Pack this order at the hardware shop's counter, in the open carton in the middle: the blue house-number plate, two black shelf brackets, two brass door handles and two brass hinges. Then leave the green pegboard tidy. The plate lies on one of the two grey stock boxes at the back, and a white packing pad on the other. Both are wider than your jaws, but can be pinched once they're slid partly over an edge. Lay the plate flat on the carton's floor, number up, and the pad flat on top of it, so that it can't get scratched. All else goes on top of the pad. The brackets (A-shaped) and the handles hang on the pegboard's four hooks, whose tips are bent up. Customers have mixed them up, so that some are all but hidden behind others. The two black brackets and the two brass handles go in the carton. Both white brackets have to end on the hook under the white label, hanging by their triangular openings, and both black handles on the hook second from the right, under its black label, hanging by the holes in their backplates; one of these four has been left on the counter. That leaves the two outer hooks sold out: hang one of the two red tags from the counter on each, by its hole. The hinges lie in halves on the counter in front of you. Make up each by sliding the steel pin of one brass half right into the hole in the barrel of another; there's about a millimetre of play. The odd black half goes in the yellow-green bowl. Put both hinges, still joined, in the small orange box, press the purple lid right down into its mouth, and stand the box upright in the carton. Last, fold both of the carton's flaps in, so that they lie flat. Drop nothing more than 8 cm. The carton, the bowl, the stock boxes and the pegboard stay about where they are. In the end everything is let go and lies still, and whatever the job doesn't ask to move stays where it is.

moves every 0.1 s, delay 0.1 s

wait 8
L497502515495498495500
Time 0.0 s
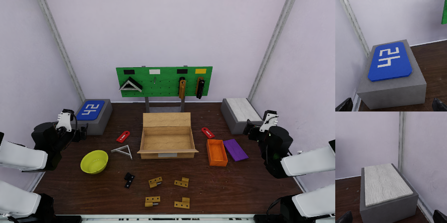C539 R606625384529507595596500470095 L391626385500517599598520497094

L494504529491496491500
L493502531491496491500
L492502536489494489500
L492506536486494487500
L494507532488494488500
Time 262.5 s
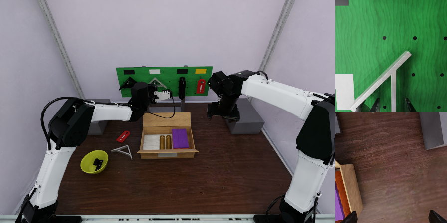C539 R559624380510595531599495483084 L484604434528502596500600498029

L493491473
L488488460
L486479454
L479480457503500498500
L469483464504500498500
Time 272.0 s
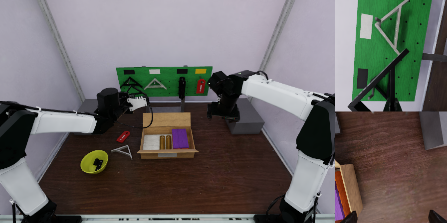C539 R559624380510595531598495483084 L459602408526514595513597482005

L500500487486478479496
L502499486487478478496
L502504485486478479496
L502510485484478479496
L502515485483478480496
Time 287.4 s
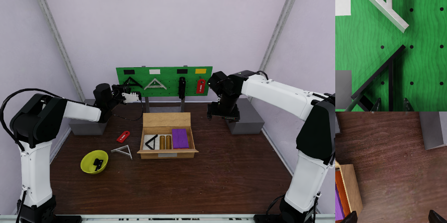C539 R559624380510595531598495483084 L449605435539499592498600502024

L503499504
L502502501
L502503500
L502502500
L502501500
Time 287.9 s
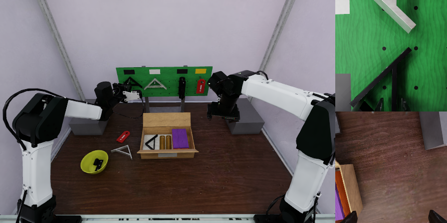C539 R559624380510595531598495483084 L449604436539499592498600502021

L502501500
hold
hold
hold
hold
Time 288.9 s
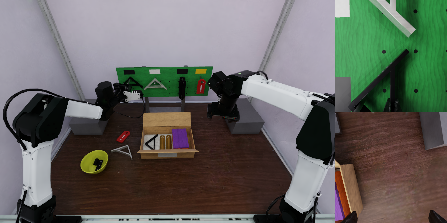C539 R559624380510595531598495483084 L450604436539500592498600501005

L498501500
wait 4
L500491499499499500496
L500481498
L500479489
L500476480499499499496
L501477469
L501478462
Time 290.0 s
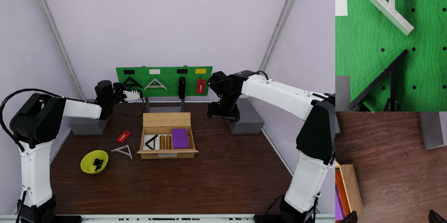C539 R559624380510595531598495483084 L450604435538504592496600497005

L501477461503500498496
L500476463504500498496
L500472460504499497496
L501469455504498496496
L501470463505498496496
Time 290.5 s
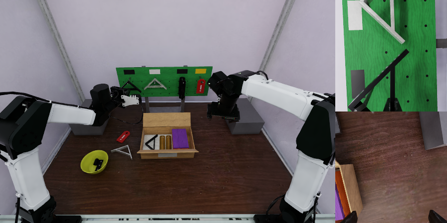C539 R559624380510595531598495483084 L450602421538507592496600495005

L505478470500494491496
L506489478494489487496
L507502480488485484496
L508506480486483482496
L503505482485480481496
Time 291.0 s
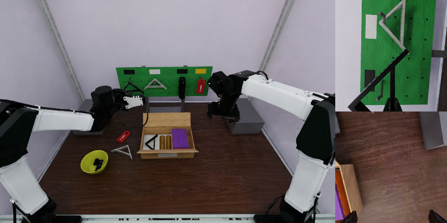C539 R559624380510595531598495483084 L456599411533509594505599489005

L500503484485478480496
L500499485486478479496
L501493486487478478496
L501494486487478478496
L502497485487478478496
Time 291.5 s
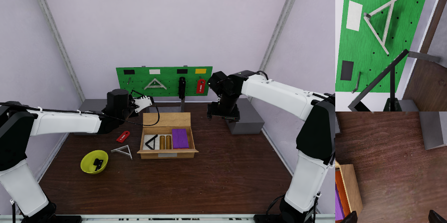C539 R559624380510595531598495483084 L461605405516524596528592472005

L503502484486478479496
L503509484484478480496
L504515484483478481496
L503519483482478482496
L503520482482478482496
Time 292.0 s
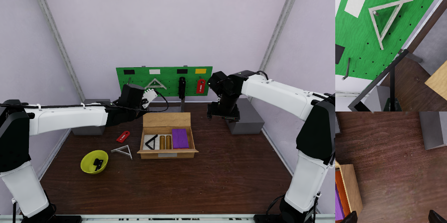C539 R559624380510595531598495483084 L466605400503538592556576466005

L503519480482479483496
L503518480482479483496
L503518479482479483496
L504518479482479484496
L505519477481480483496
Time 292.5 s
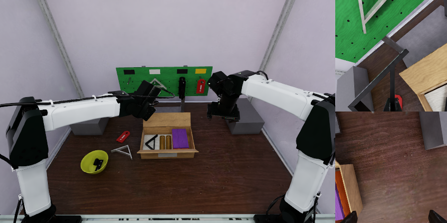C539 R559624380510595531598495483084 L471610396495557582578554468005

L506519476480480483496
L506519475480481483496
L507518475480481483496
L508518474480481484496
L509519473480481484496
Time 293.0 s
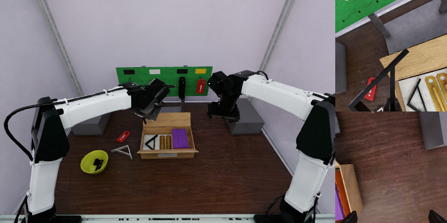C539 R559624380510595531598495483084 L476615391493574567593529478005

L510520473480482484496
L509526472480482484496
L510531474480482483496
L506524480485487488496
L504525486489491492496
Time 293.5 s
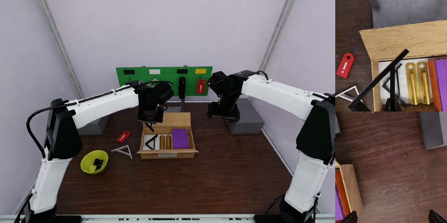C539 R559624380510595531598495483084 L480622385497586551599508492005

L500525490493495497496
L498528492495497499496
L499525495497498499496
L501519498
L502513499
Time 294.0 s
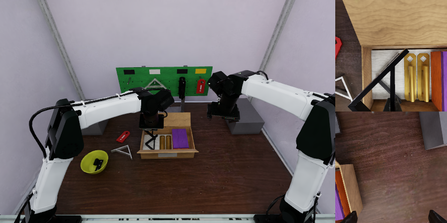C539 R559624380510595531598495483084 L481633381498591542600502500005

L502510500
L501509500
L500508500
L499509499500499499496
L499508498
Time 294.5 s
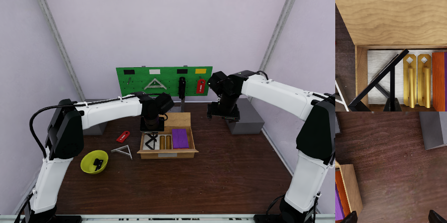C539 R559624380510595531598495483084 L481637381499591542600501500005

L499505498
L499502499
L498501499
L498501498
L498501498
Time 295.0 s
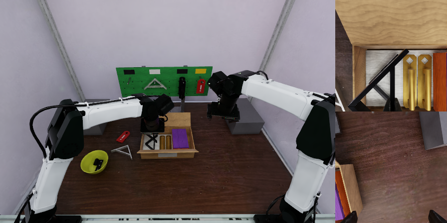C539 R559624380510595531598495483084 L482638381500591543600500501005

L499499498
L499498499
L499497500
L499497500
L500496500
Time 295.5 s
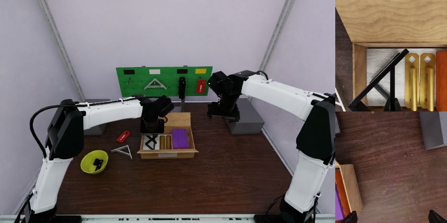C539 R559624380510595531598495483084 L481640381499591542600501501005

L501496500
L500496500
L500496500
L501507499502499499496
L502517498503499498496
L502517499503499498496
L504518501504499498496
L507513504505500498496
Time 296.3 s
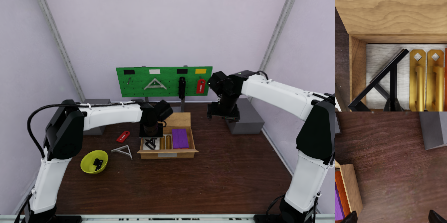C539 R559624380510595531598495483084 L480645379498591541600501502005

L505514504505500498496
L504509504504500499496
L503508505504499499496
L503506505503499500496
L502509504
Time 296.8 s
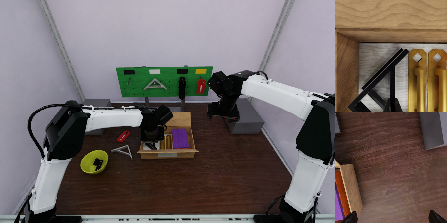C539 R559624380510595531598495483084 L481649379501590543600498502005

L500511503
L500514502
L499517501
L499516501
L499514502
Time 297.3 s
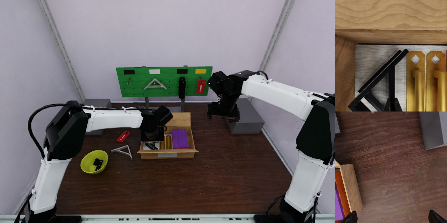C539 R559624380510595531598495483084 L482650380502590544600496502005

L499512501501500503496
L498512501501500503496
L498512501501500503496
L498511501500500503496
L499509501500500503496
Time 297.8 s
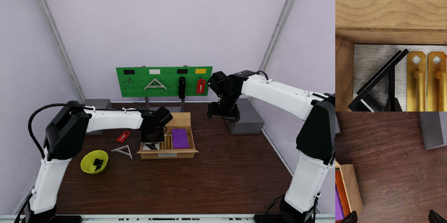C539 R559624380510595531598495483084 L482652380503589545600496502005

L499509501500500503496
L499507500
L500502501
L501498501
L501497501
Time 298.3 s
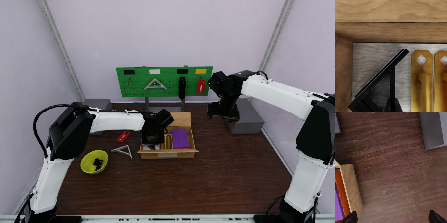C539 R559624380510595531598495483084 L481654380500589545600499502005

L501498501
L501498501
L501498501
L501498501
L501498501
L501498501
L501498501
L501498501500500499517
L501498501500500500517
L501498501500500500515
hold
L498502498
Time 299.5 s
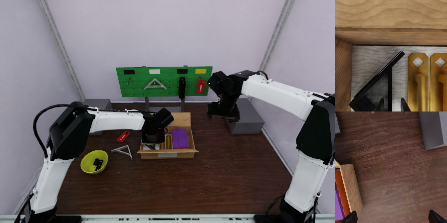C539 R559624380510595531598495483084 L482653380501589546600498502020

L497503498
L497479498
L497455498
L494438497498497500500
L489431495497494499500
